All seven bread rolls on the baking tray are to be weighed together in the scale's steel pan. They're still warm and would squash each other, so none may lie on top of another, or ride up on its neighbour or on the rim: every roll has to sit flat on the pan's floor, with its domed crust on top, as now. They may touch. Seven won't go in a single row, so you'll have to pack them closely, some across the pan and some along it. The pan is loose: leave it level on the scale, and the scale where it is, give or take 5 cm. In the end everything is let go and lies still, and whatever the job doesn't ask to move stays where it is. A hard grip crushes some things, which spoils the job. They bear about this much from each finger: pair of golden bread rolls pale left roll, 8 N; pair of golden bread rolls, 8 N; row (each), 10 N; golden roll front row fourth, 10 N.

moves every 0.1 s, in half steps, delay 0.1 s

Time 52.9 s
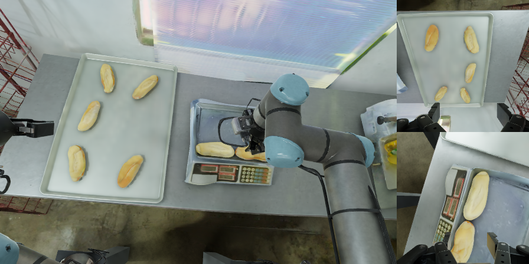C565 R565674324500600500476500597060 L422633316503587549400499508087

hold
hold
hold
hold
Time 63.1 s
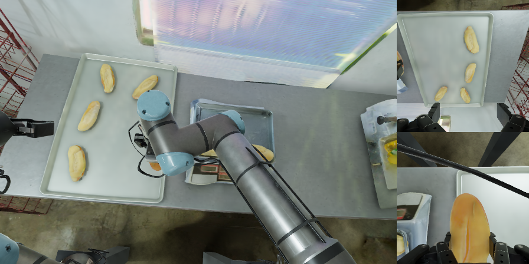C565 R493694321500600500400500507056 L422633316503587549400499508087

hold
hold
hold
hold
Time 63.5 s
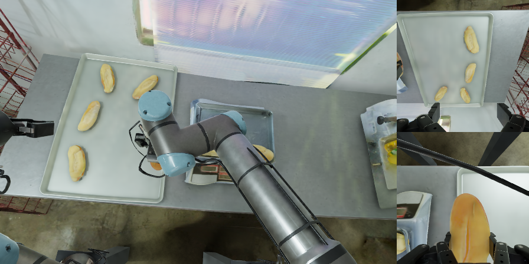C565 R493693321500600501400500507056 L422633316503587549400499508087

hold
R511502508
R544502533
R597502569
R662502610
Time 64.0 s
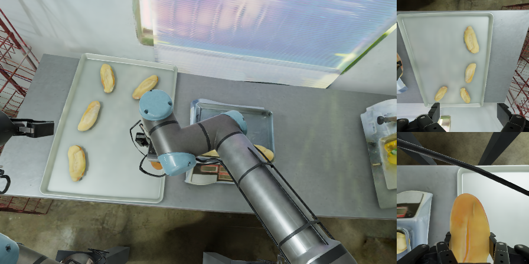C565 R496693323500600501400500507056 L422633316503587549400499508087

R727504639
R695504616
R739502620500498500500
R780502615
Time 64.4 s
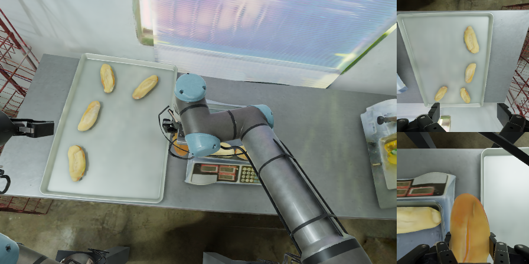C565 R519693338500600500400500507056 L422633316503587549400499508087

R733502589
R772502582500496500500
R702502556
R740502547
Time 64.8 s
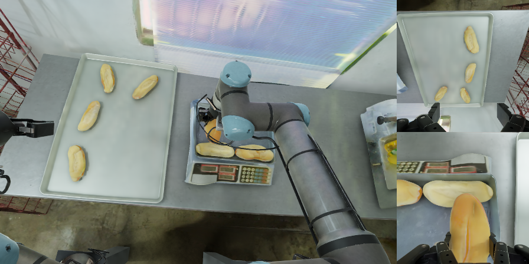C565 R550694349500600500400500506056 L422633316503587549400499508087

R763502535
R715502524
R720502512
R700502503
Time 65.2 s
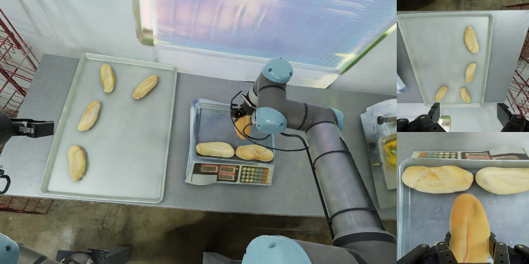C565 R577694353500600500400500505056 L422633316503587549400499508087

R665502498
R617502496
R572502496
R538500499
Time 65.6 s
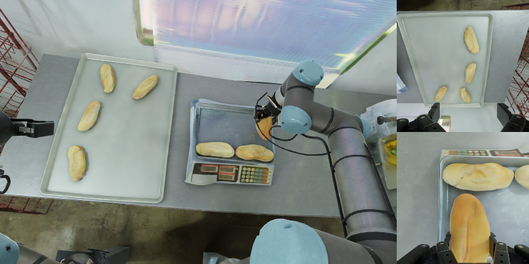C565 R595694353500600500400500505056 L422633316503587549400499508087

R518500500
R509500500
R504500500
hold
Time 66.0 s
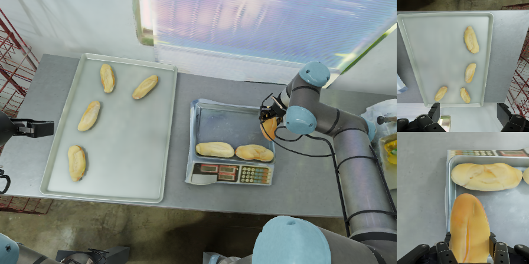C565 R598694353500600501400500505056 L422633316503587549400499508087

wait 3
R496506502
R495514503
R495520503
R497526504
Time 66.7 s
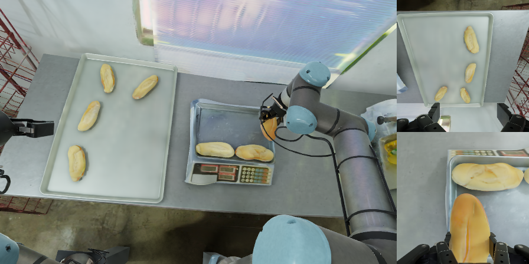C565 R598695353500600500400500505056 L422633316503587549400499508087

R498532501
R498534501
R498534501
R498534501
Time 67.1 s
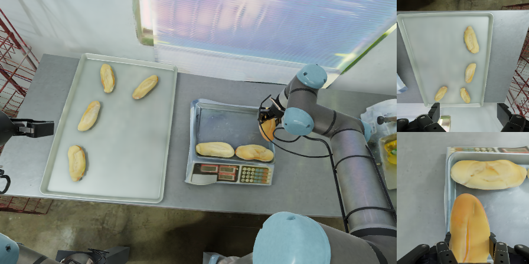C565 R598698353500600500400500505056 L422633316503587549400499508087

R499530498
R499528498
R499526498
R499524498
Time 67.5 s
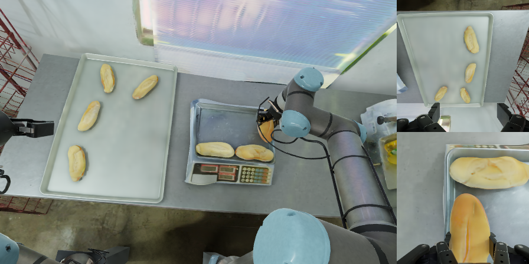C565 R598702353500600500400500505056 L422633316503587549400499508087

R500522500
R500520500
R500518500
R500516500
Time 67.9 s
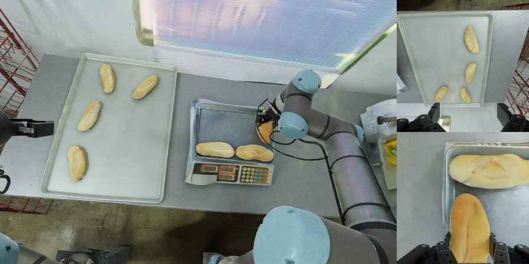C565 R598704353500600500400500505056 L422633316503587549400499508087

R499514498
R499512498
R499512498
R499510498
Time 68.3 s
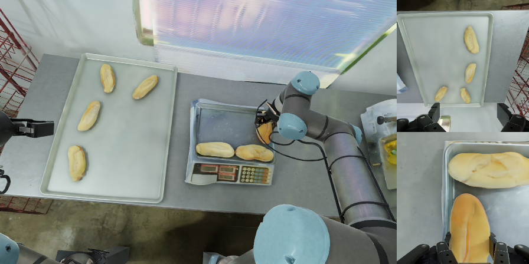C565 R598706353500600500400500505056 L422633316503587549400499508087

R500508500
R500508500
R500508500
R500510500
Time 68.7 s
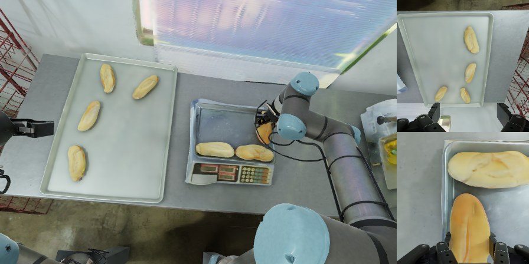C565 R598706353500600500400500505056 L422633316503587549400499508087

R499510498
R499510498
R499510498
R500510500
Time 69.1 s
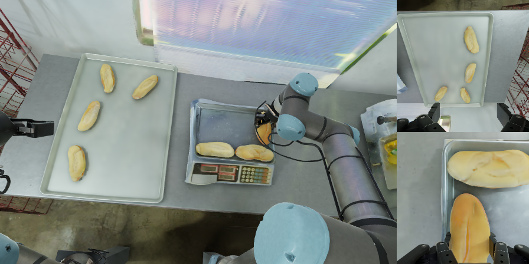C565 R598707353500600500400500505056 L422633316503587549400499508087

R500510500
R500508500
R500506500
R499504498
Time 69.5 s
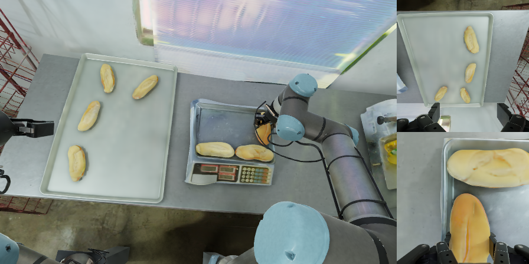C565 R598708353500600500400500505056 L422633316503587549400499508087

hold
hold
hold
hold
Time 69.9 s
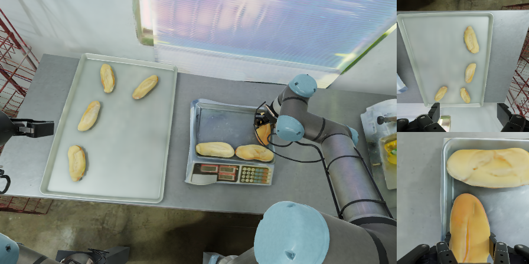C565 R597709353500600500400500505056 L422633316503587549400499508087

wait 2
R500498500499500498505
R501498502499500498505
R501490502500500500505
R501482502500500500505
R501456502
